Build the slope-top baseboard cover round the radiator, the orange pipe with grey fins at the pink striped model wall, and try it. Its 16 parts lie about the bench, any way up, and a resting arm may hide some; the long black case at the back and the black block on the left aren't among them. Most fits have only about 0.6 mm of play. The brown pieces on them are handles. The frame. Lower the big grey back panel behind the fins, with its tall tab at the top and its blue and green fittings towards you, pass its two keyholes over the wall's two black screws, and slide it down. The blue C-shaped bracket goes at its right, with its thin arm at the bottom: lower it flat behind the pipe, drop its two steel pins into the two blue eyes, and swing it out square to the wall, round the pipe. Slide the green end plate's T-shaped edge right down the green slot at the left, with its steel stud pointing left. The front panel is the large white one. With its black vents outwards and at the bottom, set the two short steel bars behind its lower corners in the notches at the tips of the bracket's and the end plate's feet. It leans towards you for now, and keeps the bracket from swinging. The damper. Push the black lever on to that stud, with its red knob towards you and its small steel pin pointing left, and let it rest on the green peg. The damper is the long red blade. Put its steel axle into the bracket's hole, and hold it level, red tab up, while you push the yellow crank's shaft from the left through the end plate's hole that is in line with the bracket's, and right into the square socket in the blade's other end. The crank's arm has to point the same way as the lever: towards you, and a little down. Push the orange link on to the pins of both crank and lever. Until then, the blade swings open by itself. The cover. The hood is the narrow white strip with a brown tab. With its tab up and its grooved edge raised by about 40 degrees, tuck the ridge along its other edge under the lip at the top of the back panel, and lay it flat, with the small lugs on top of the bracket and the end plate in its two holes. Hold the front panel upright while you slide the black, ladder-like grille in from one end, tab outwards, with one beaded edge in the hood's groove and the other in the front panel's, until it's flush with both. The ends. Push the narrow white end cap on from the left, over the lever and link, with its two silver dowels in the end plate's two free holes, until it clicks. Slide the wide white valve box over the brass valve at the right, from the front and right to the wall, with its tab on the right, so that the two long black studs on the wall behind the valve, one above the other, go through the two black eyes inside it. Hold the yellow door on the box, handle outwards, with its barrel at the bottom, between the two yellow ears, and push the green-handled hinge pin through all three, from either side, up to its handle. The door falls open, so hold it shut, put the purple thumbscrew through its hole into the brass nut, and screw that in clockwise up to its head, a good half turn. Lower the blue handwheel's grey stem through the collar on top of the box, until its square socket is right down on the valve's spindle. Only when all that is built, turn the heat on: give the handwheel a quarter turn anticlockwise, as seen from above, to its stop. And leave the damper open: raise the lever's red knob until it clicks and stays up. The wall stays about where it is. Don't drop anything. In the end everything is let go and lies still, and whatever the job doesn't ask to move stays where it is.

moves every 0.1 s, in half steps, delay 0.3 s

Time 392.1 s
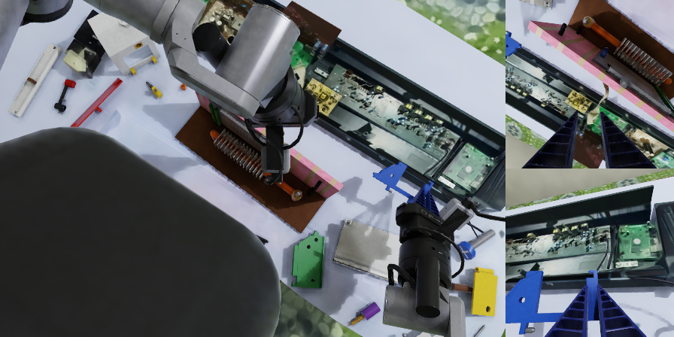C580 R590719283532544584583529453013e545646176 L518687304526597496404526493030e441600324

R454396558556514521490 L532464491463440491500
R454396558556514521490 L538466499463438491500e486526500
R456394557555514519490 L540466503463438491500e486528497
R476438532531508511490 L542466506460440493500
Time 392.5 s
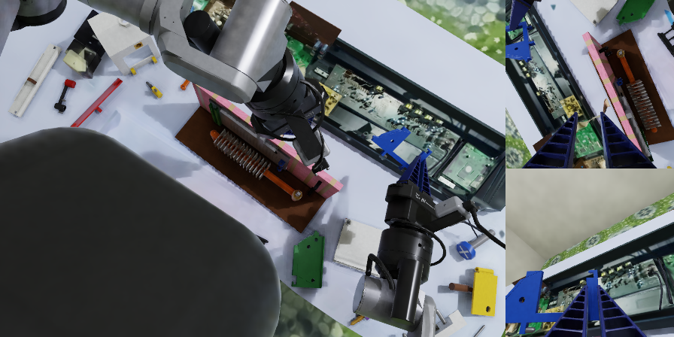C580 R580697295537512592572558463013e533651177 L524680300538592486421524444030e437603325

R495480510509502503490 L546464508457442492500
R504498499 L549466516458440494500
L550468518456442495500
L553466523455444496500
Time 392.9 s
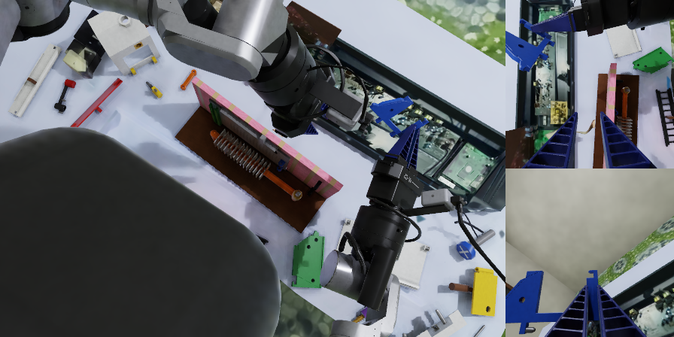C580 R574684303543493590565572475013e525655181 L533674300550584480455505411030e436607325

L555466529455444496500
L560464533452444496500
L559466536450446497500
L535480525473468499500
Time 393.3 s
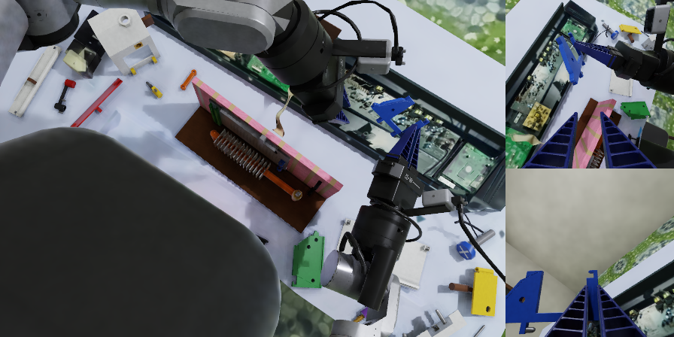C580 R575684303543493590565572475013e525655182 L543667304561575477496474404030e437610324

L510494512494492499500
hold
L501496502
L501496502
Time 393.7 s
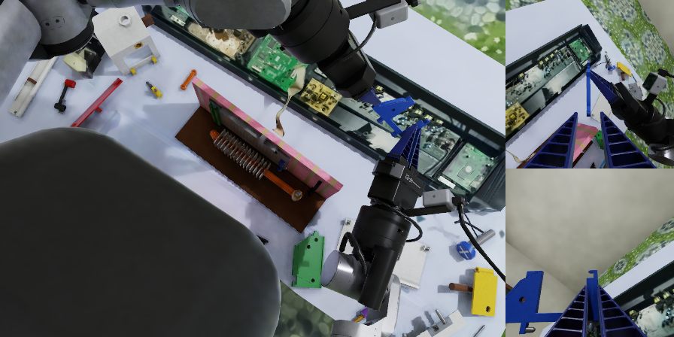C580 R575684303543493590565572475014e525655181 L551663308568570476517454413030e439612322

hold
L501496502
L501496502
L501496502
L501498502
L501498502
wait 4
L516510499
L529520498
L528524496499500503500
L519522497
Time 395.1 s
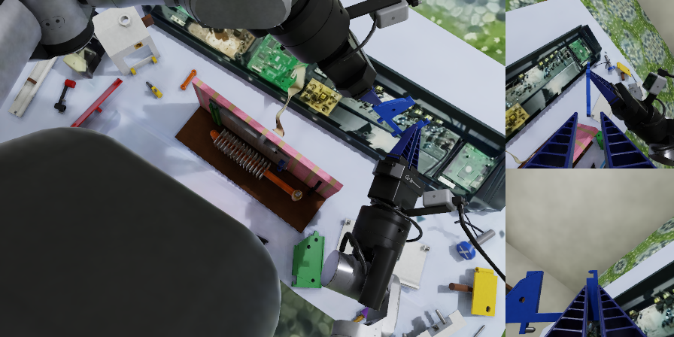C580 R575684303543493590565572475014e525655181 L552663308568569476517453413030e441612322

L517520496
L516520495
L511514498
L506508498
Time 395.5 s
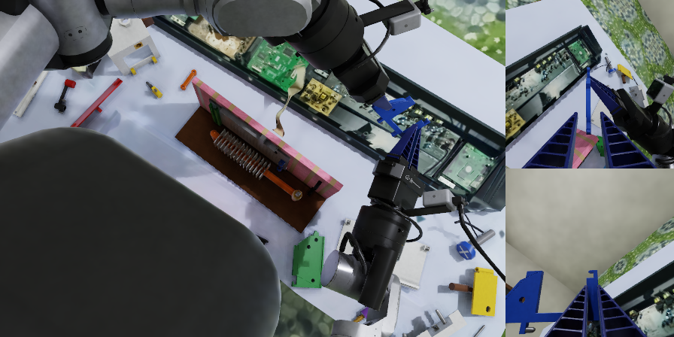C580 R575684303543493590565572475014e525655181 L557667307568570476518453413030e446613319

L503504501502502499470
L502504499502502499470
L499504498501500502484
hold
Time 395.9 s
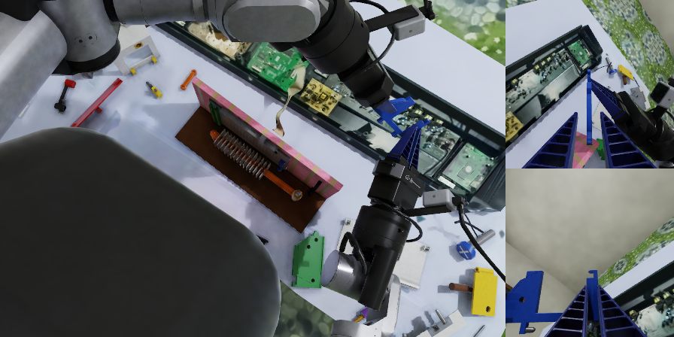C580 R575684303543493590565572475014e525655181 L559669307568570476517454413017e448614318

hold
L499502498500500500496
hold
hold
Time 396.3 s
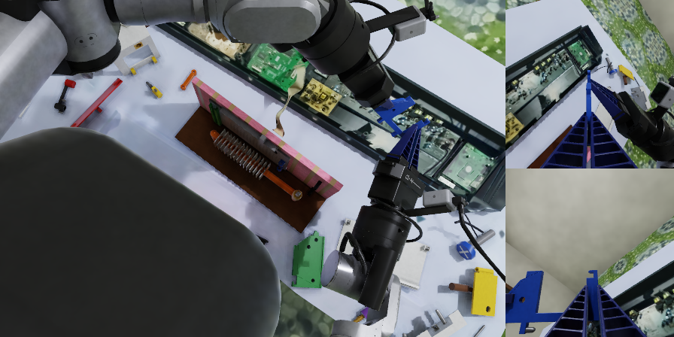C580 R575684303543493590565572475013e525655181 L559669307568570476517454413006e448614318

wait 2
R500498500500500500514
R500498500500500500513
R500498500500500500510
R499502498
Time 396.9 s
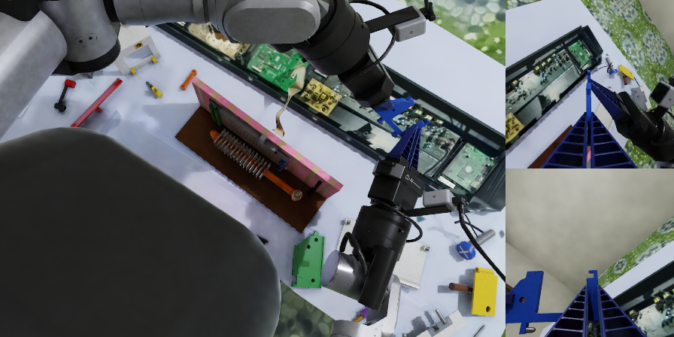C580 R575684303543493590565572475015e525655181 L559669307568570477517454413006e448614318

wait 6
R488502474
R476504449
R458514432502490499500
R443518427505480497500
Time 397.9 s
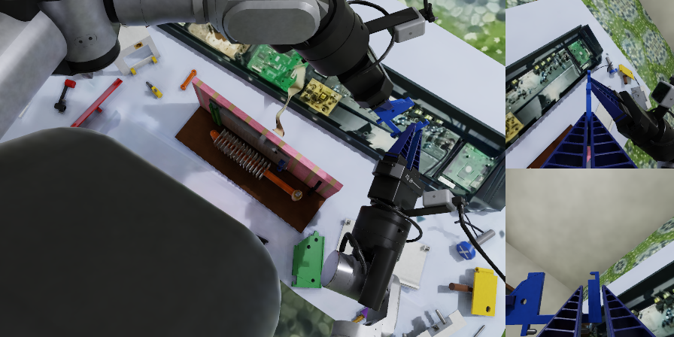C580 R574684301543493590565572475025e525654179 L559670307568570476517454413006e448614318

R425534422502468496500
R413546418501460497500
R411554417494460494500 L485502491514522510495
R410556420487464492500 L469502482529544522495
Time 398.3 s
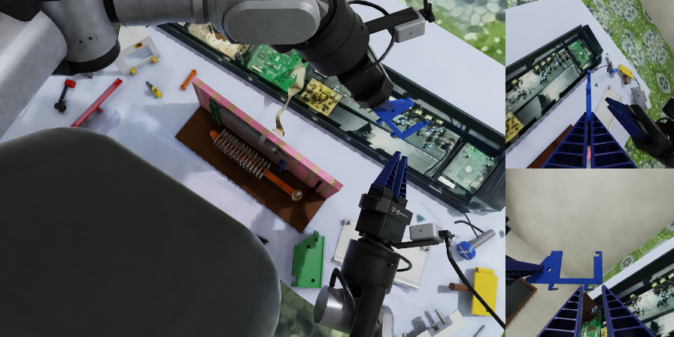C580 R563686286530488595568572487025e528650169 L559670307568570476517454413006e449613318

R409558423477468484500 L446504468532548524495
R409562426469472477500 L425508458532548524495
R411560436463480469500 L409520447532550524495
R413562447462486460500 L405522442531548523495
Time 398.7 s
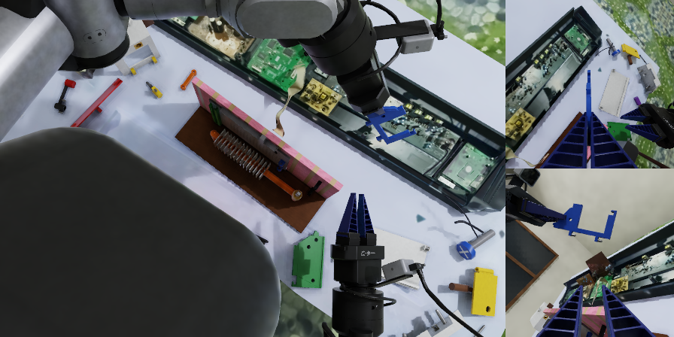C580 R544697270503496600576565500025e534642161 L552670303552581473500469405006e452609318

R416570466479492478500 L404534443531548525495
R420580483 L407540446530548524495
R451558491 L419558452532550524495
R486522497 L428574459534552526495e549478473
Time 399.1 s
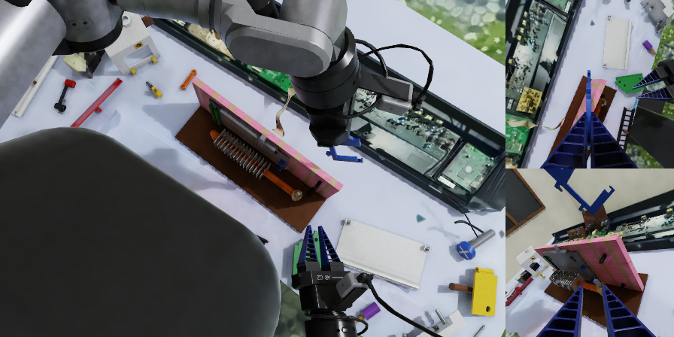C580 R526711259494519598588547496025e531638154 L533675292528594480470488405006e453604318

L460592478525540520495e554492465
L486604504519530514495
L496564512510514508496
L496520505
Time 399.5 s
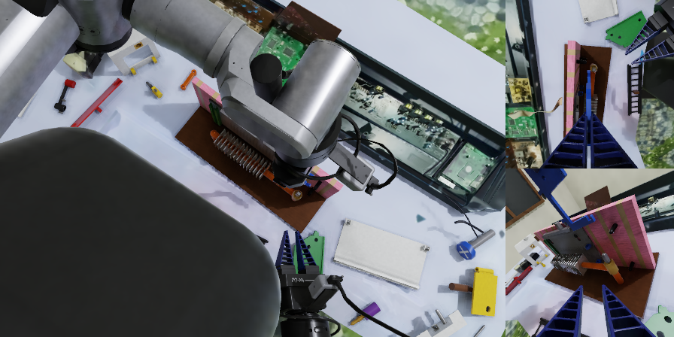C580 R520718258493520598588547496025e526642156 L520689283508600494440500420006e459602315

L499502503
hold
hold
hold
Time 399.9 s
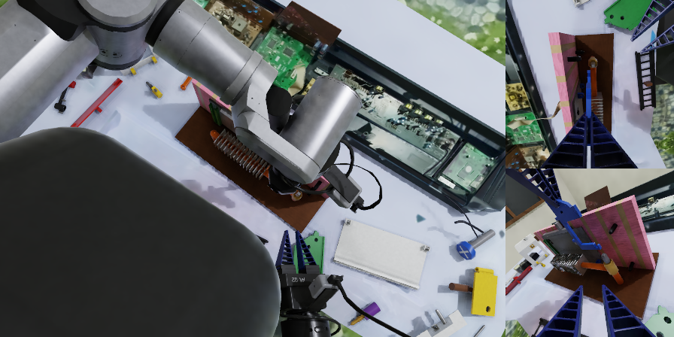C580 R520718258493520598588547496025e526642156 L519697284504600498436501424006e464605310

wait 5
L503518505
L508534509499498503495
L504544507
L502544503
L498546501
L500540500
L500528500e506508491
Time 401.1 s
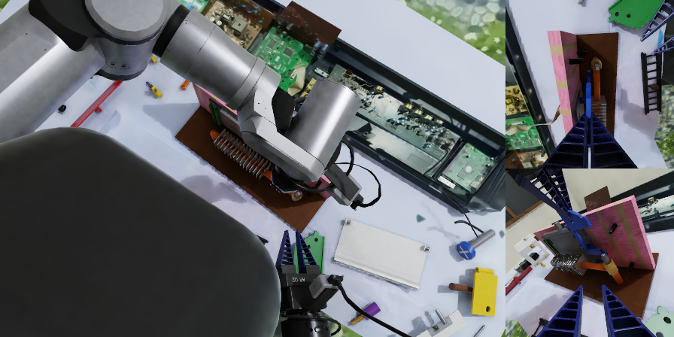C580 R520718258493520598588547496025e526642156 L520705286503600498436500423006e465609308

L500522500500502500495
L501520502502506499495
L500518500
L499516498500504500495
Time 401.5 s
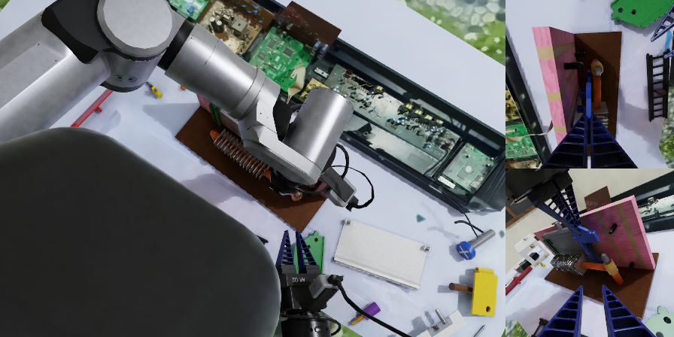C580 R520718258493520598588547496025e526642156 L520712286503600498436500424006e465612307

L500512500
L499508498500516500495
L499504498500530500495
L496502498501536502495
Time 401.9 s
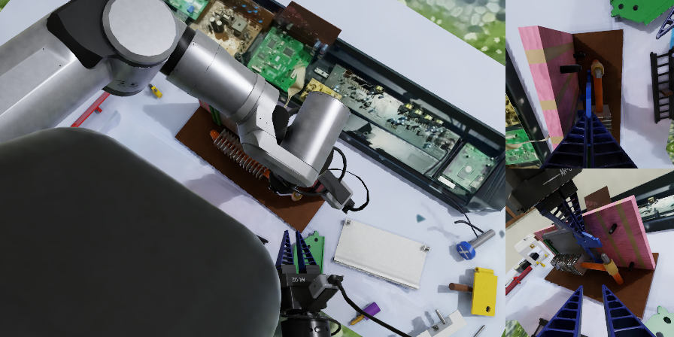C580 R520718258493520598588547496025e526642156 L520715286504600498433501426006e465613306

L496502498499536503496
L496500498498534501496
L496500501500534500496
L494500502500536500496
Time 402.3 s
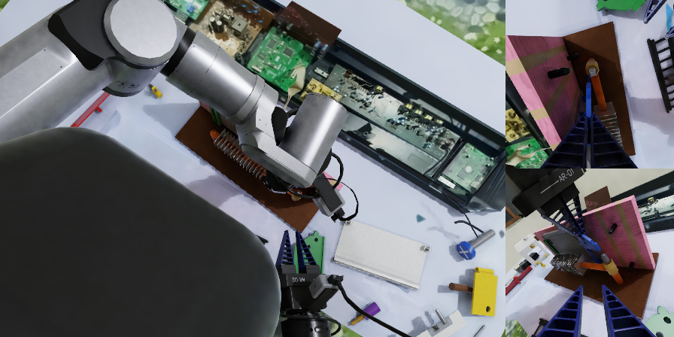C580 R520718258493520598588547496025e526642156 L519716285502600497417500445006e465614306

L494500499500536500496
L497498499500518500496
hold
hold
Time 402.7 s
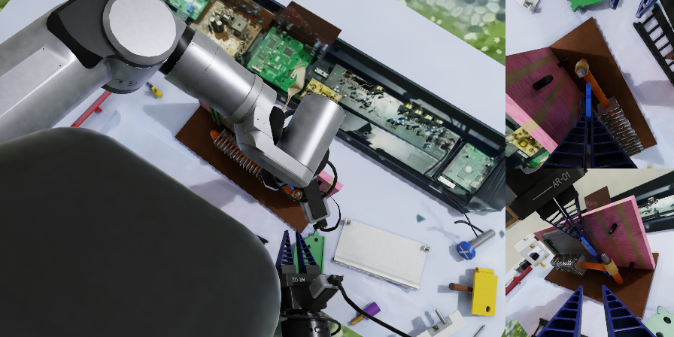C580 R520718258493520598588547496025e526642156 L518716285501600496405500469006e465613306

hold
L503500501
L503502501
hold
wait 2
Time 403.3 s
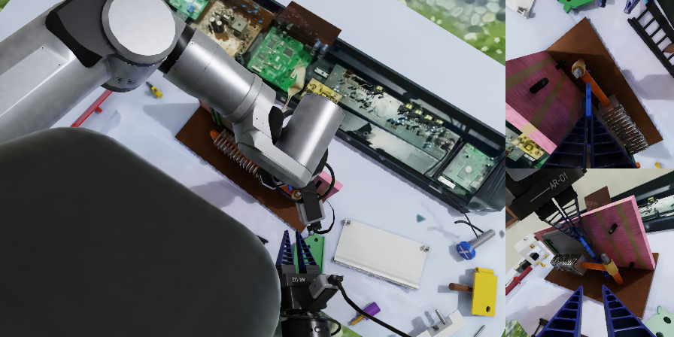C580 R520718258493520598588547496025e526642156 L518716286501600496405500470006e465613306

hold
L500502500501500497496
hold
hold
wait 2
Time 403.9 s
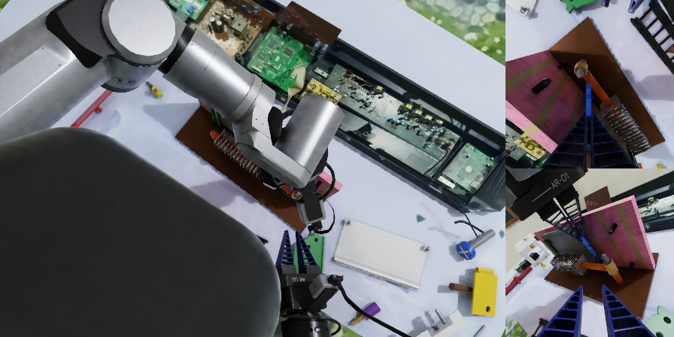C580 R520718258493520598588547496025e526642156 L518716286502600497405501470006e465613307

hold
L499500498
hold
hold
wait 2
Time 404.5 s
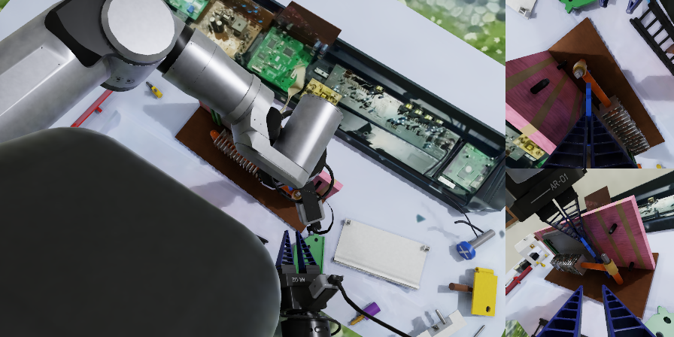C580 R520718258493520598588547496025e526642156 L518716285502600497405501470006e465613307

hold
L500504500
L500506500
L500506500
L502506499
L502506499
L500506500
L500508500499502503495
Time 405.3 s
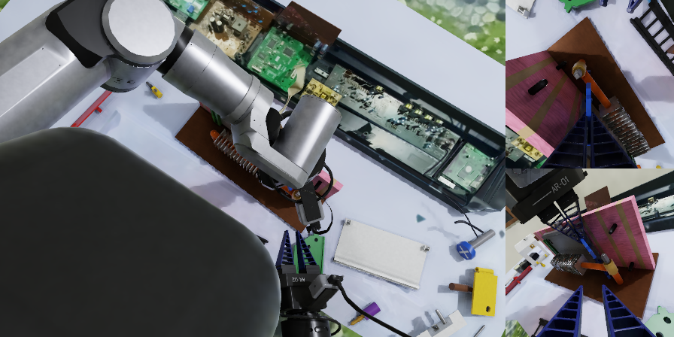C580 R520718258493520598588547496025e526642156 L518717285502600497405501470006e465614306

L500508500
L500506500
L499506498
L500504500
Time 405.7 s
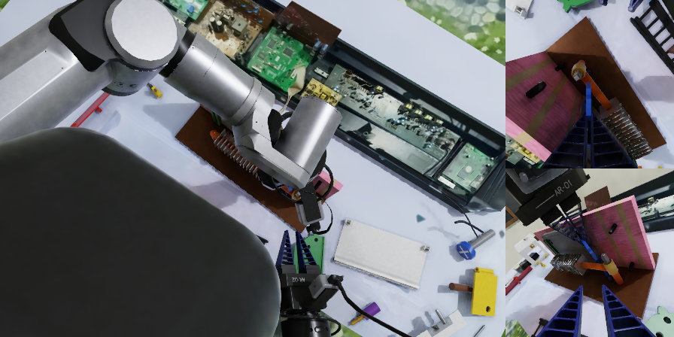C580 R520718258493520598588547496025e526642156 L518719285501600496404500470006e465614306

hold
L500500500
hold
hold
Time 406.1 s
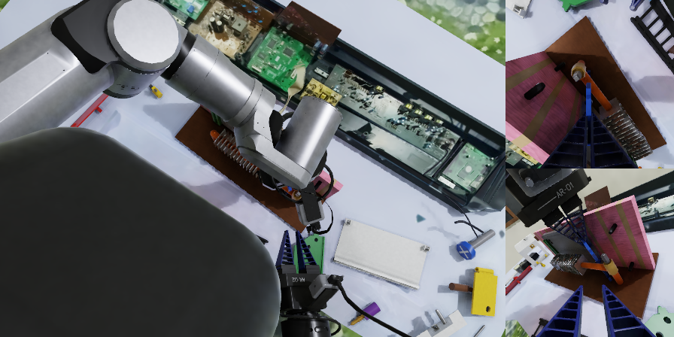C580 R520718258493520598588547496025e526642156 L518719285501600496404500470006e465615305

hold
L496500498500516500495
L492500498499532498495
L489500498499536498495
L490500499500536500495
L494500499500522500495
L494500499500520500495
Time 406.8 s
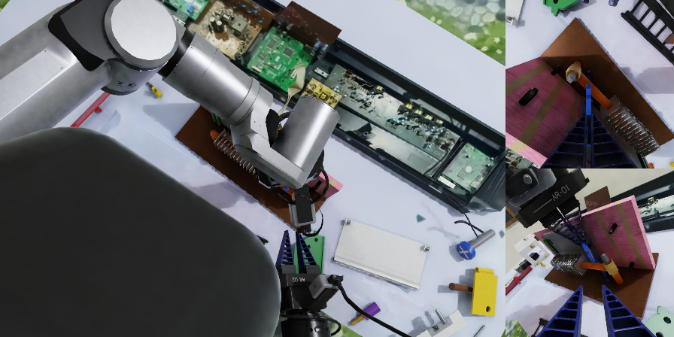C580 R520718258493520598588547496025e526642156 L517719285501600496401501488006e464614306

L493500500500532500495
L496500501500522500495
L496500501500522500495
L491500501500532500496e490506507
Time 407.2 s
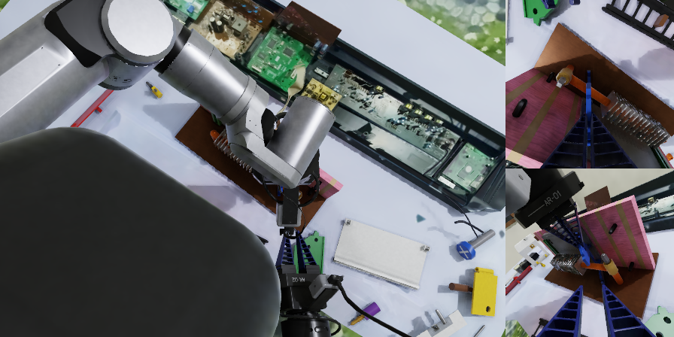C580 R520718258493520598588547496025e526642156 L515719285500600496400500509006e464614307

L496500501499520498495e489508505
L496500501497520499495
L492500503500532500495
L496500501500520500495
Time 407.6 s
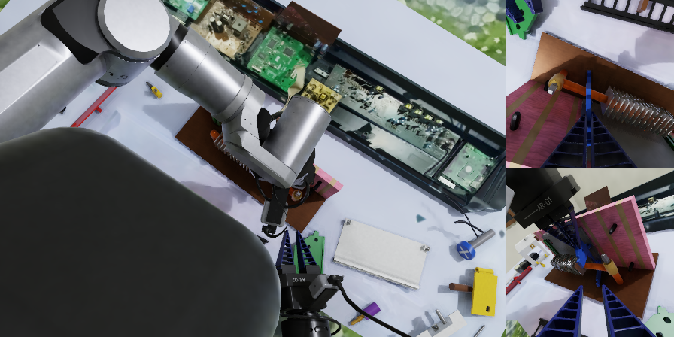C580 R520718258493520598588547496025e526642156 L514719285499600496403500525006e463613308

L497500502500522500495
L495500503500532500495
L497500502500520500495
L497500502500520500495
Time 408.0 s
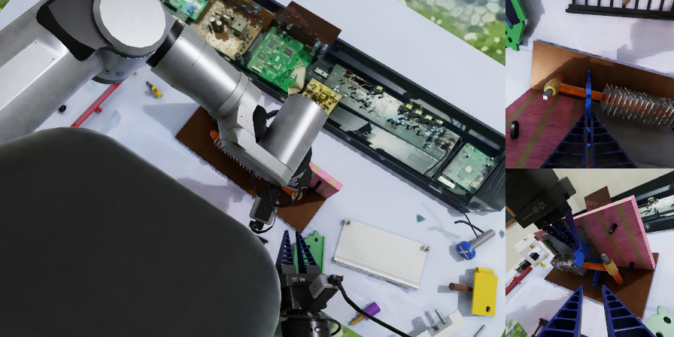C580 R520718258493520598588547496025e526642156 L512719286498600496410500543006e462613309

L493500504499532498495e488506508
L497500502499522498495e489508505
hold
hold
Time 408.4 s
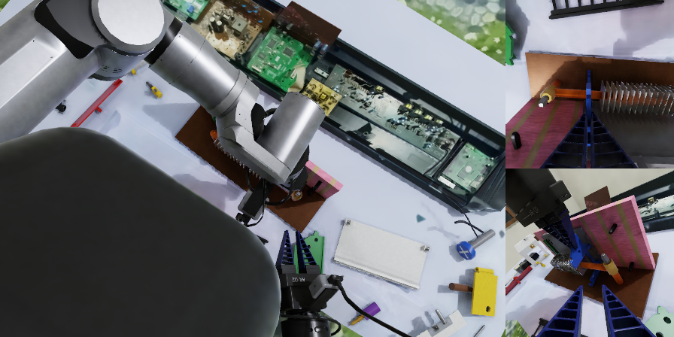C580 R520718258493520598588547496025e526642156 L511719287497600496420500560006e461613310

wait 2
L502500499500500500515
L502500499500500500515
L502500499500500500512
hold
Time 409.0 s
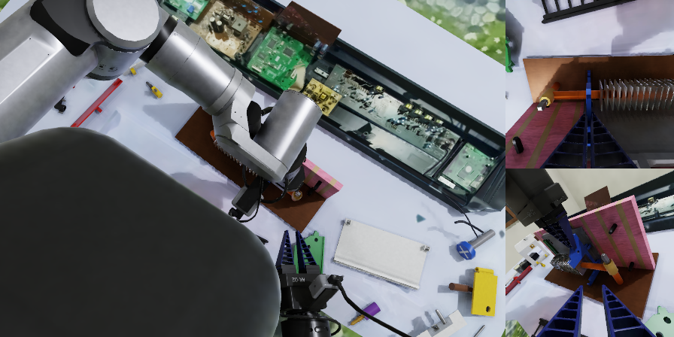C580 R520718258493520598588547496025e526642156 L511719287497600496422500562008e460614311

hold
hold
hold
hold
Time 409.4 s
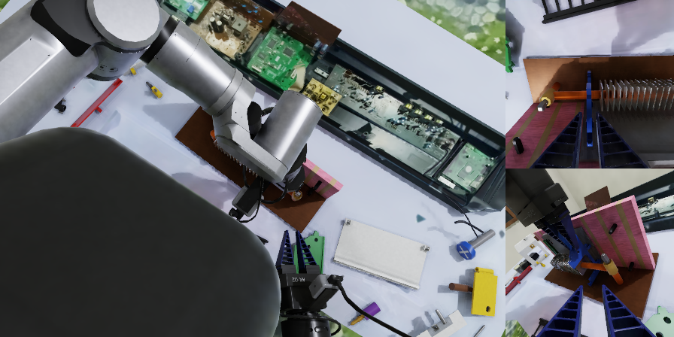C580 R520718258493520598588547496025e527641155 L511719287497600496422500562020e460613311

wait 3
R520522454480494494540 L501478502
R540546407458486487540 L501454502
R548552387450484482540 L504444502
R546546394451486484522 L503444501
R530554440464488488510 L501466502
R514560489476492492500 L501490502
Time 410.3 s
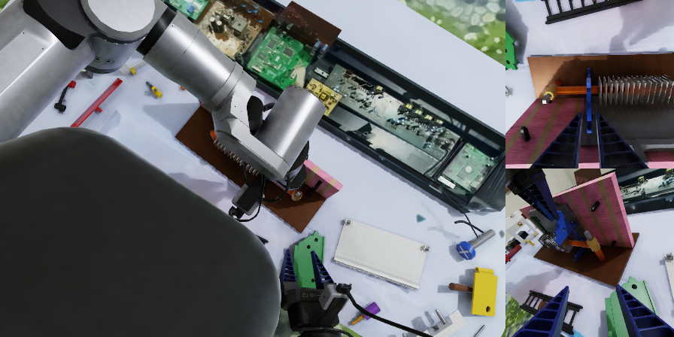C580 R527726243489544589592538493070e534634151 L511712287497600496422500562020e459610312

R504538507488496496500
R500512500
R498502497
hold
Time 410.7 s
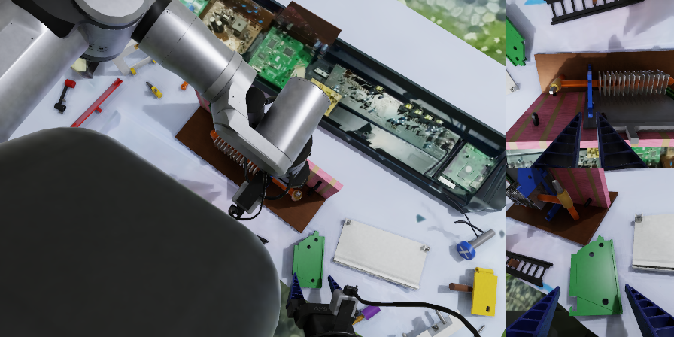C580 R532736236488561578595530491080e541630151 L511708287497600496422500562020e459607314

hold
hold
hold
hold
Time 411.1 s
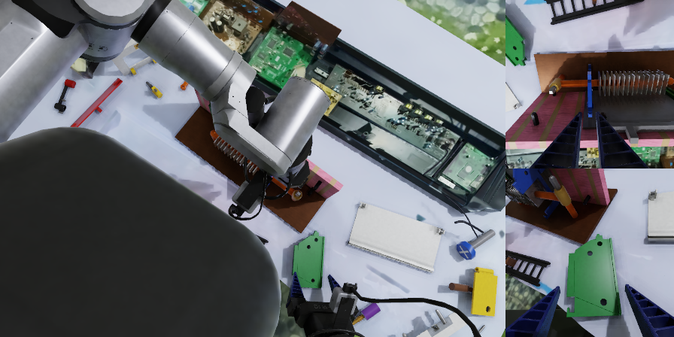C580 R532737235488562578595530491080e541630151 L511708287497600496422500562020e459607314

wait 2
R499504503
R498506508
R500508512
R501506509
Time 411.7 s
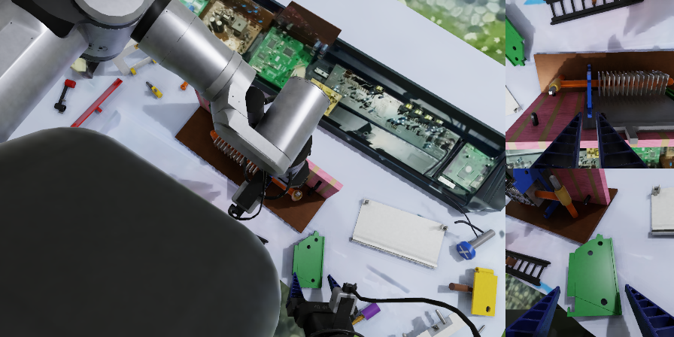C580 R531737235487562578595530491080e541631152 L511708287497600496422500562020e459607314

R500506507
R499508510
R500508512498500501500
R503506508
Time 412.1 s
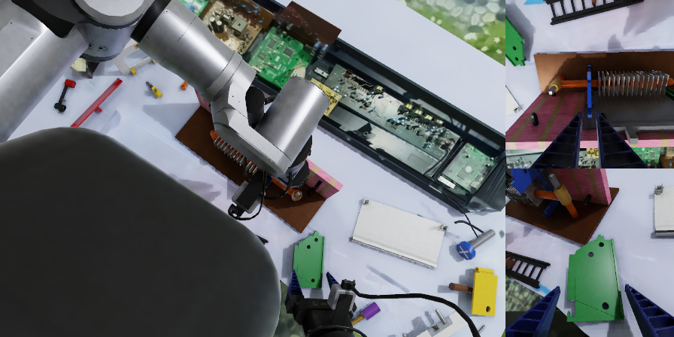C580 R531738237487562578595530491080e541632153 L511708287497600496422500562020e459607314

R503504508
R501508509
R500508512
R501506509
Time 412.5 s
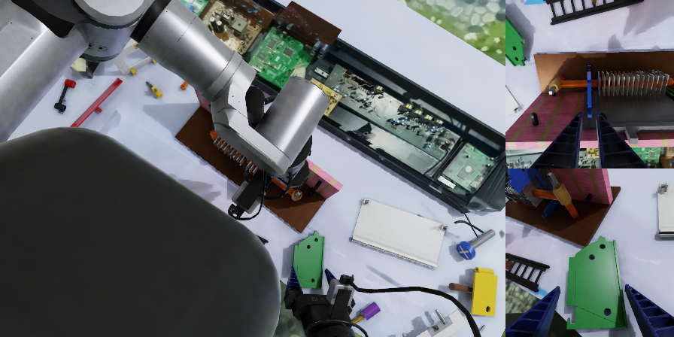C580 R531739239487562577595531491080e542633154 L511708287497600496422500562020e459607314

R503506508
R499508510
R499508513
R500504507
